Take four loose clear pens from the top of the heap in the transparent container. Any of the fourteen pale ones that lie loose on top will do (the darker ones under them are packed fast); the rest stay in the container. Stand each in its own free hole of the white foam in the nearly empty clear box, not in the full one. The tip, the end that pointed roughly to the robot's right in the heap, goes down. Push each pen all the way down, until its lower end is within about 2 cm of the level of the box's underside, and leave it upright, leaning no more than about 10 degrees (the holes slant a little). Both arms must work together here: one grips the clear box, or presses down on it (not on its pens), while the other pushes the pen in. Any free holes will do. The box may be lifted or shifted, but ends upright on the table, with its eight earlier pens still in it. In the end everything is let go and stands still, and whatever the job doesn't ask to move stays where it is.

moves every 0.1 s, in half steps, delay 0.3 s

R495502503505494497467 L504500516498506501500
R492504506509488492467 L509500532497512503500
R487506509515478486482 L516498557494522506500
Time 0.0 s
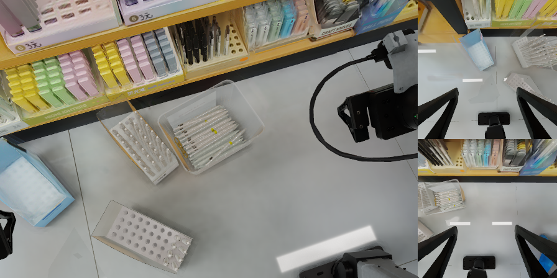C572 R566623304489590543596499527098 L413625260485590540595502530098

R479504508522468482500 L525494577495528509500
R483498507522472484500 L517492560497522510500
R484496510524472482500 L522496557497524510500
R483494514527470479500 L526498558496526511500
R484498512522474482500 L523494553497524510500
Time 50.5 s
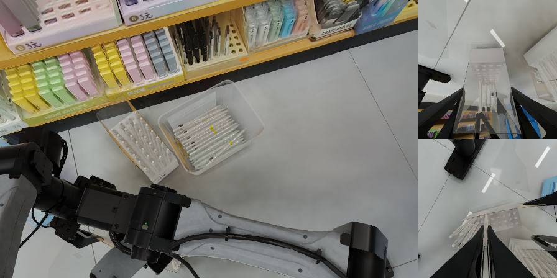C572 R470664250479596481426497568008 L448671265540589476545504589076

R499536504
R499532504
R499534504
R499532504
R501526504
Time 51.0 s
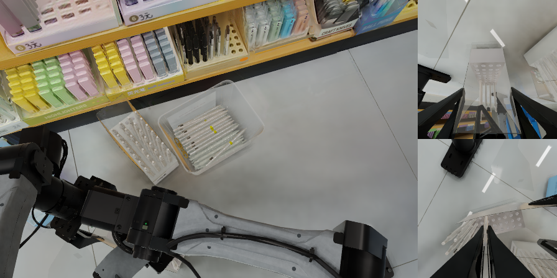C572 R470667250479596481426497568008 L448671264540588476545504589076

R501522504
R501520502
R501518502
R501518502
R503516503
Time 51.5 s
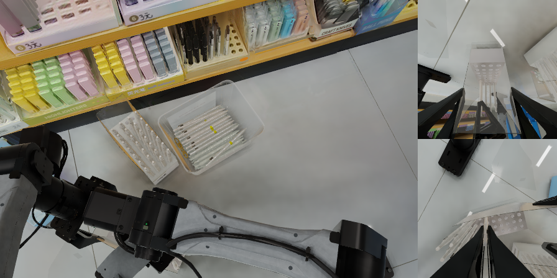C572 R469669250479596481426497568008 L448671264540588476545504589076

R501516502
R501512502
R503510503
R501510502
R502510501
R502508501
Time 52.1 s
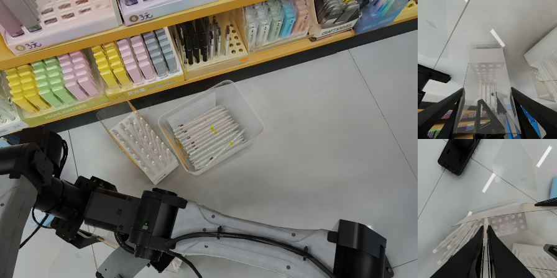C572 R469670250479596481425497567008 L448671264540588476545504589076

R502508501
R502508501
R502506501
R502506501
R502506501
R502506499
R502506501
R502506501
R502506501
R502506501
R502502501501500498514 L500500500500500500523
R502496499501500498507 L500500500500500500523
R502478501 L487484509504500499515
R500444500 L474470515509500499500
R502398501500502506500 L462450522516506501500
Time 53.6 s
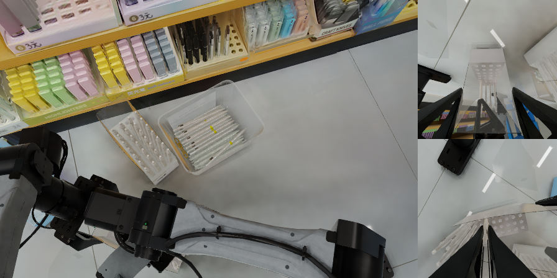C572 R469672250480596481425498566018 L448671264540589477545503589097

R504368501501500509500 L454438528525514501500
R521374521501502509500 L469450518524526505500
R540390539501502509500 L489468509521536506500
R551416545500502506500 L501486504515536507500
R558416549501500511500 L506494508515536507500
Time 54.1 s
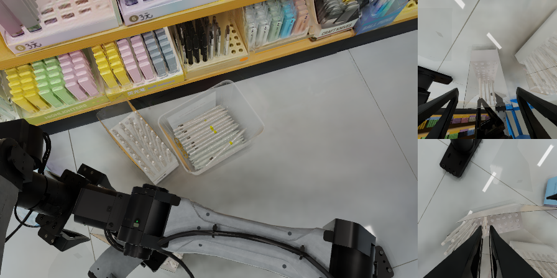C572 R467662251479596482425496566015 L443662268538591484549495587098

R554402548504498520500 L509494513517538507500
R552394543505496525500 L508494515519536508500
R555392544506496527500 L509492517520538508500
R562400542507496525500 L509492519520538508500
R560410535508496523500 L508492523520538508500
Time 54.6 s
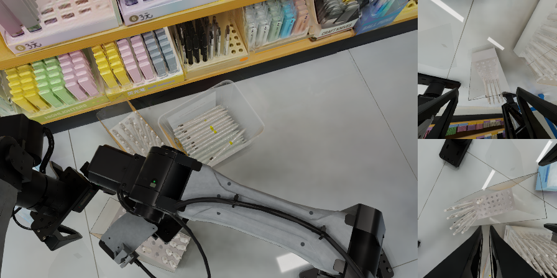C572 R475656265478596484428495569015 L445661268530594483566492575098

R565414534511496524500 L508494528522538509500
R567416533515496526500 L508494530522538509500
R564418530515494526500 L508494530522538509500
R565416534521496527500 L508492534522538509500
R565416534527496529500 L510490536524540510500
